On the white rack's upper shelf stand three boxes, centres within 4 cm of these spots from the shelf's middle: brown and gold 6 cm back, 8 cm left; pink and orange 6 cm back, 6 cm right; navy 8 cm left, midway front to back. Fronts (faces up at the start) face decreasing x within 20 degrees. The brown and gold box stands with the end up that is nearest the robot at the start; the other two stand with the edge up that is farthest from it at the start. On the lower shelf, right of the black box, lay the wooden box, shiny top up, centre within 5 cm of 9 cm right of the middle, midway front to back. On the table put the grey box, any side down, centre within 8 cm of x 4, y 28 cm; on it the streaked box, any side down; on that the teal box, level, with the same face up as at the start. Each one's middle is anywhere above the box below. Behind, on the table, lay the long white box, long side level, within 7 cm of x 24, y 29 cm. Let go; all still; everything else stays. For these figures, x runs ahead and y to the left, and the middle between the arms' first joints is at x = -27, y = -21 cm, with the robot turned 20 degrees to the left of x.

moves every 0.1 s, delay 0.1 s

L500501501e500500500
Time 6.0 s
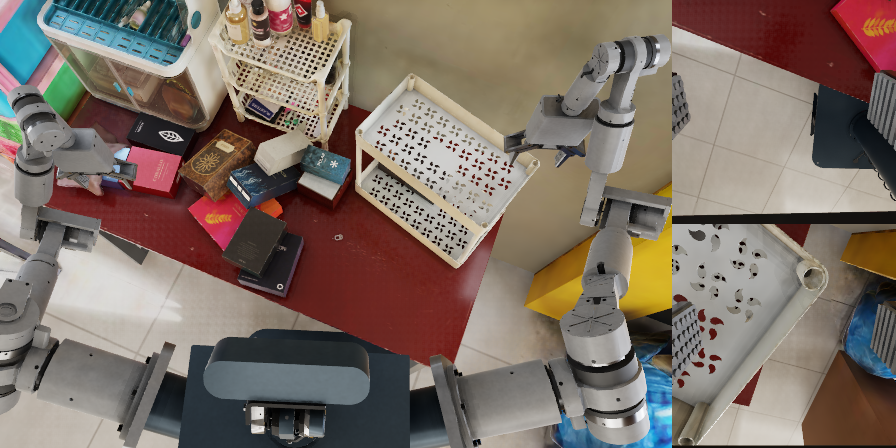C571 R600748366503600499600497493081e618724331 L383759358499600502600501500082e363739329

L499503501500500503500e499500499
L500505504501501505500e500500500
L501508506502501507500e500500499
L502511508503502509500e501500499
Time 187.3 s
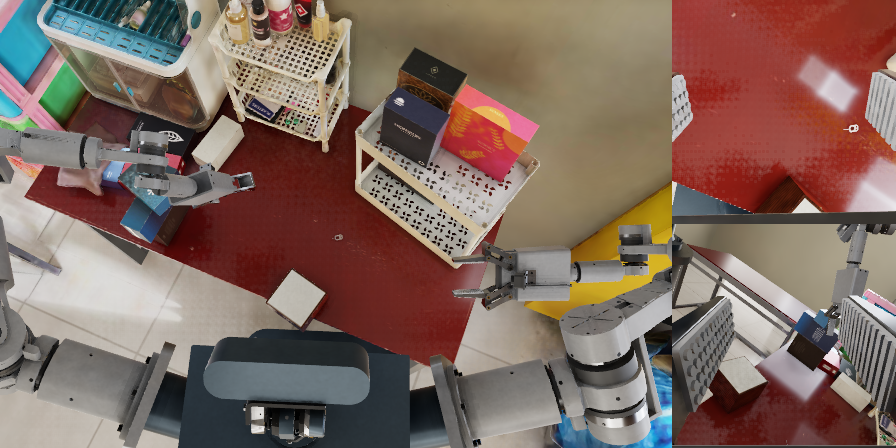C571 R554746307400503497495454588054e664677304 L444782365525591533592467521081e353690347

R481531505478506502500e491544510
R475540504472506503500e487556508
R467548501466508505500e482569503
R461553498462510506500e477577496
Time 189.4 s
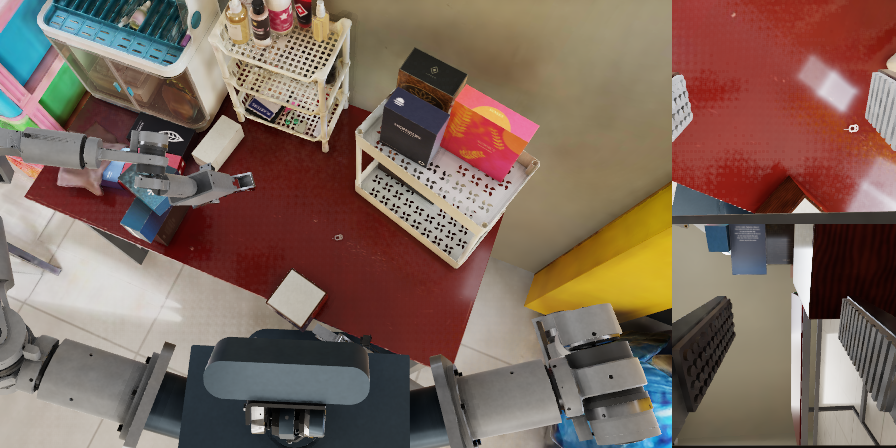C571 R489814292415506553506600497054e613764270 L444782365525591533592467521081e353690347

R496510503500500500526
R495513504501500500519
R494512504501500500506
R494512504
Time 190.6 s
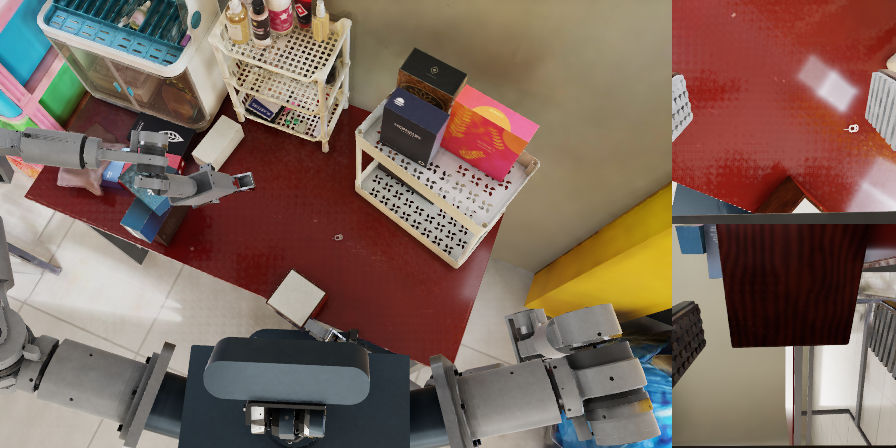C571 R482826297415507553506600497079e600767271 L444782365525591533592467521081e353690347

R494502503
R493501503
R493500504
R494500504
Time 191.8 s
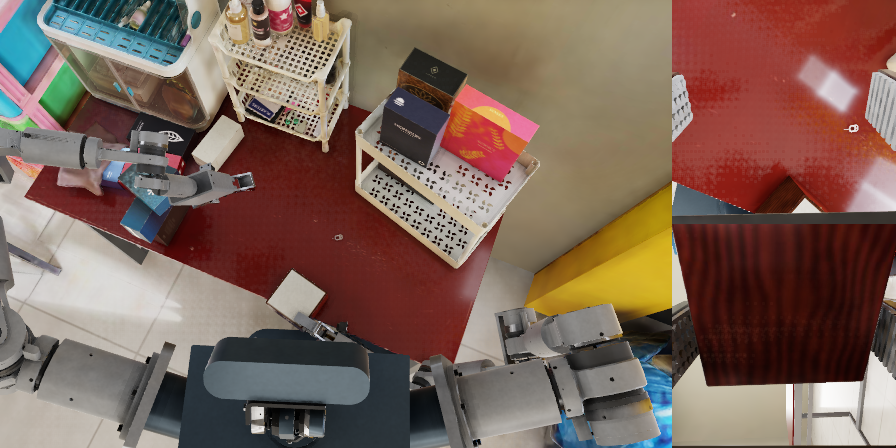C571 R476827301415506553506600498079e594768272 L444782365525591533592467521081e353690347

R497500501
R498501501
R498500502
R498500502
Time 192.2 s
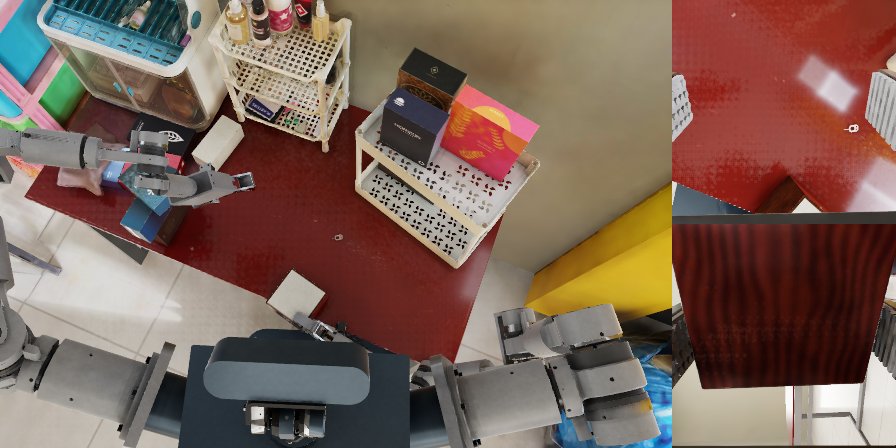C571 R475827301415506553506600497079e593768271 L444782365525591533592467521081e353690347

R498500501
R498500501
R498500501
R498500501
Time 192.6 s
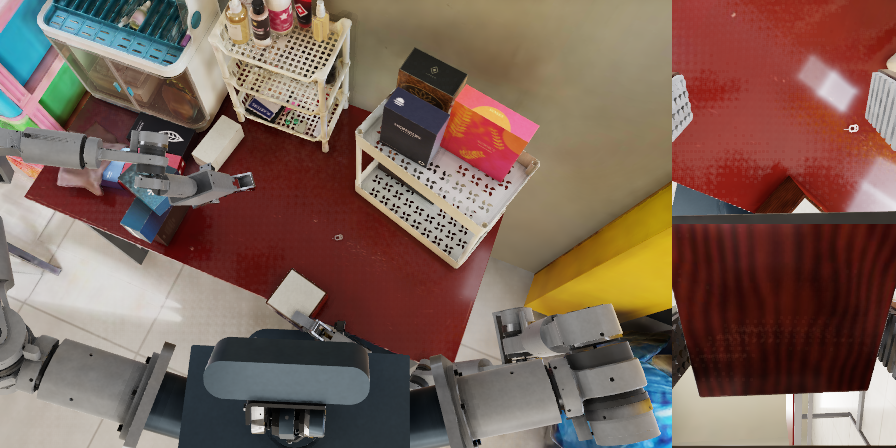C571 R474827302415506553506600497079e592768272 L444782365525591533592467521081e353690347

R498500501
R498500501
hold
hold
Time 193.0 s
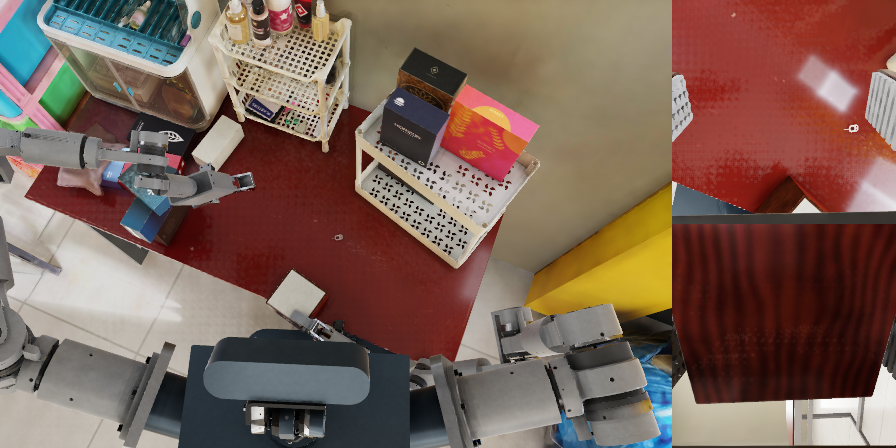C571 R474827302415506553506600497079e592768272 L444782365525591533592467521081e353690347

hold
hold
R500500500500500500460
R500500500500500500460
R500500501500500500460
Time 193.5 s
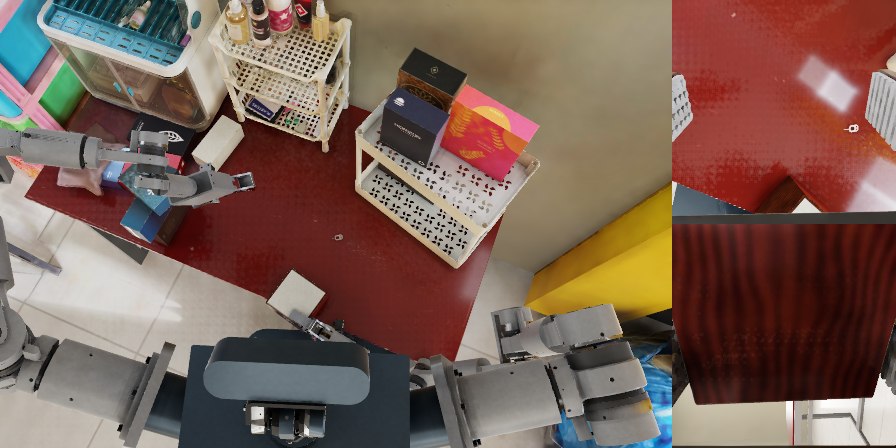C571 R473827302415506553505600497069e592768272 L444782365525591533592467521081e353690347

R500501500500500500460
R500500500500500500460
R500500500500500500460
hold
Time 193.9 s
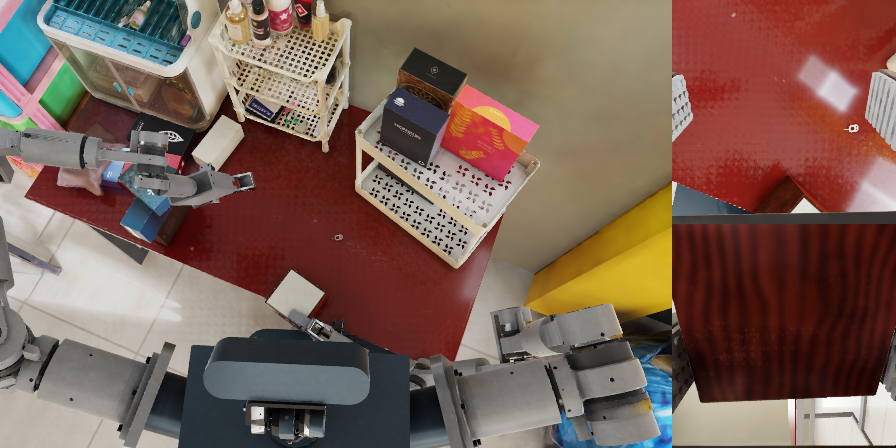C571 R473827302415506553505600497067e592768272 L444782365525591533592467521081e353690347

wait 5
R499484498
R499468497
R499460496500500501460
R500462496500500500460
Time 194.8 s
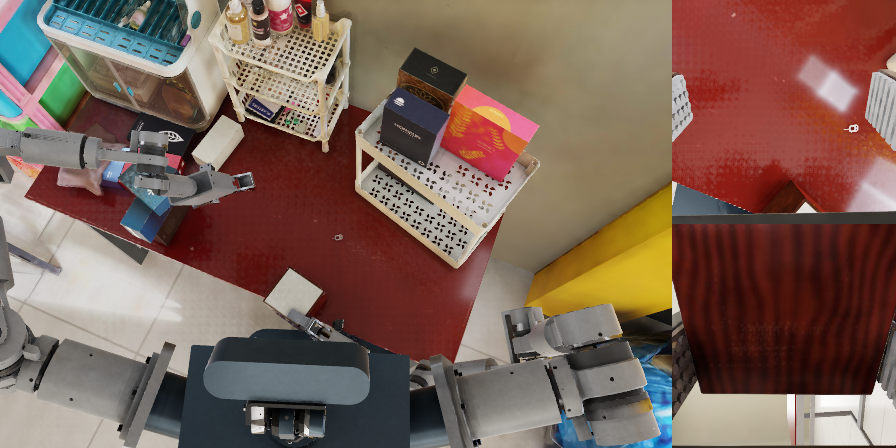C571 R473820301415508553507600496065e598767272 L444782365525591533592467521081e353690347

R499476497500500501460
R500493500
hold
hold
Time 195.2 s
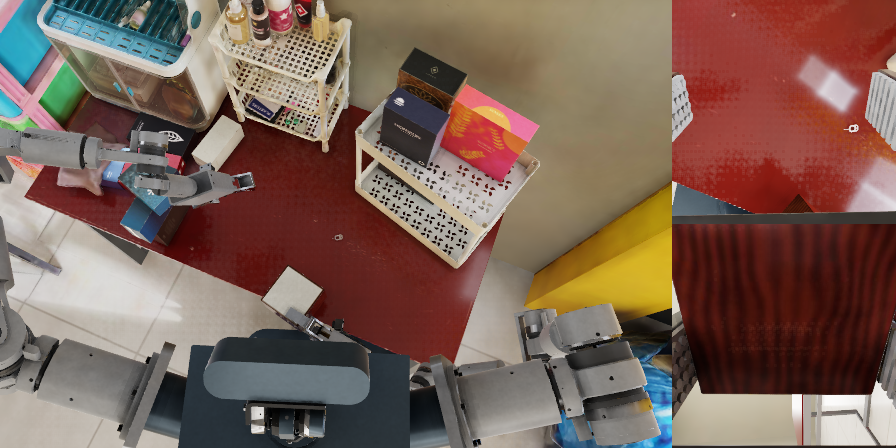C571 R473813301415508553506600495065e603767271 L444782365525591533592467521081e353690347

R500498500
R500498500
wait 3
R504496503501502500490e502500499
R514487511502507501490e506499500
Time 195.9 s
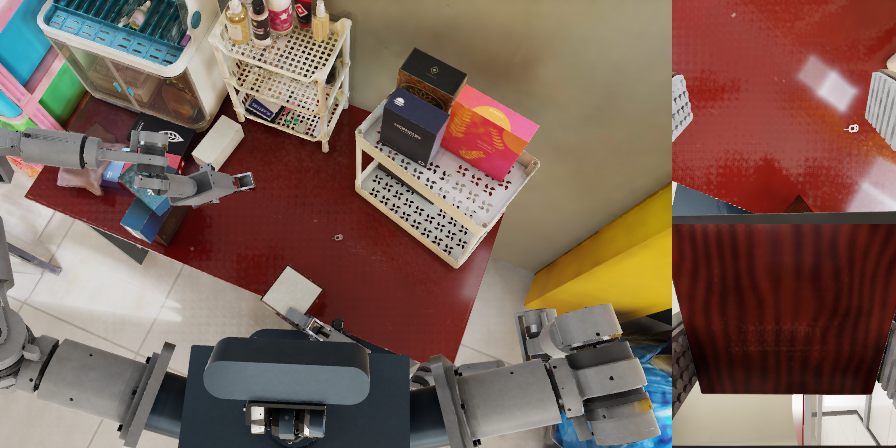C571 R473812301416507553506600496065e604767271 L444782365525591533592467521081e353690347

R528480520503512502490e510498502
R543480526503516500490e514496503
R555486528502520496490e516495504
R562496526501521493490e515495504
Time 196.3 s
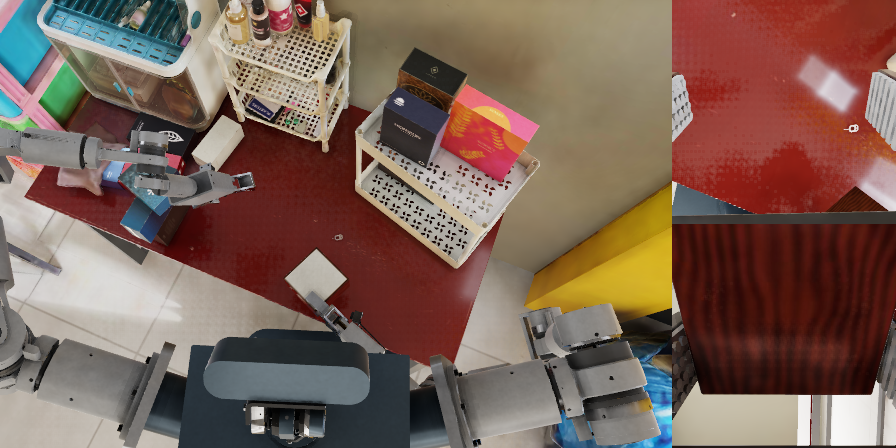C571 R489804311429504571505600500065e608766272 L444782365525591533592467521081e353690347

R562504522500519490490e515495503
R550508513499514490490e512496503
R533506507499509493490e507497502
R512503502500503497490e503499501
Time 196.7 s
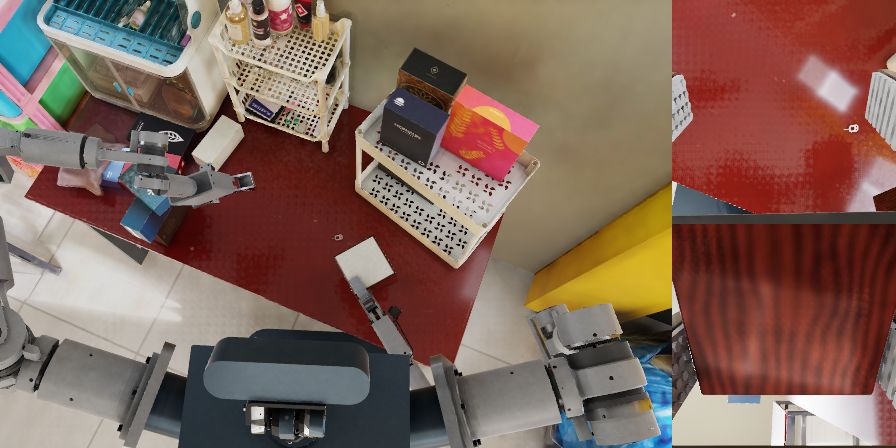C571 R512805318451512586518598497065e613764273 L444782365525591533592467521081e353690347

hold
hold
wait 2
R502498506499502501490e499500501
R507492524499509502490e494501502
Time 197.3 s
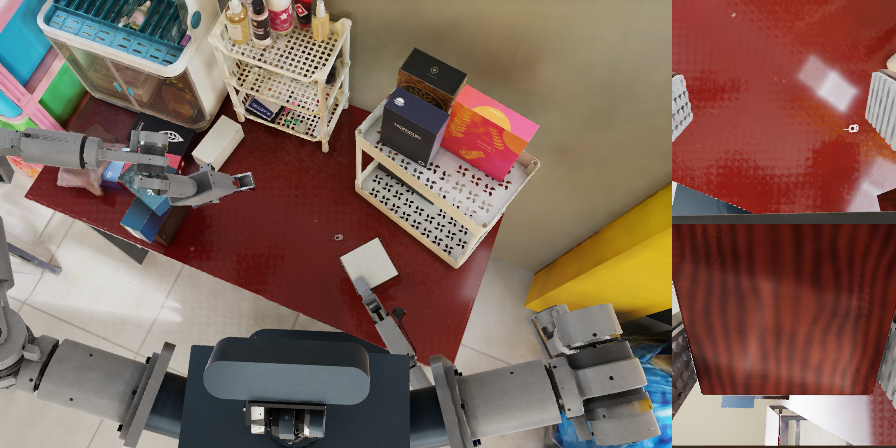C571 R514805319452513587519598496065e613764273 L444782365525591533592467521081e353690347

R514484544499517504490e486503503
R521479556497524506490e480505504
R530478560495529507490e474505505
R538480558492533508490e469505507
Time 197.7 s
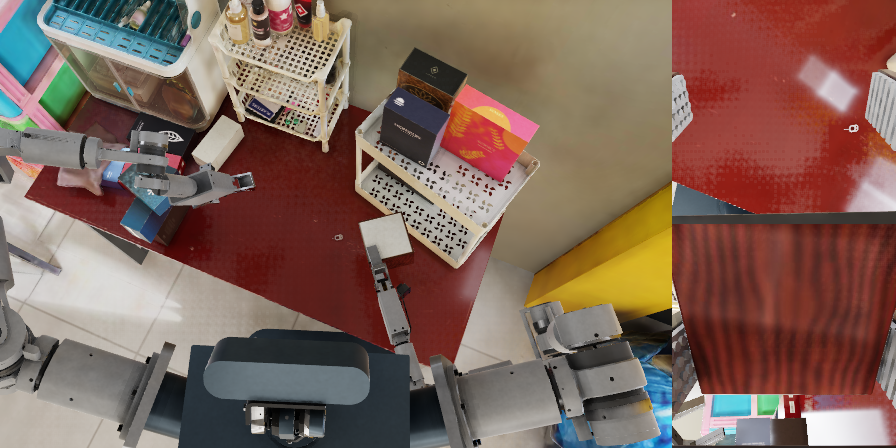C571 R523799338479514597510599488065e607765275 L444782365525591533592467521081e353690347

R541486547488533509490e467504507
R540493534484533510490e465503508
R534500518482531511490e463501508
R524504504480526511490e464500507
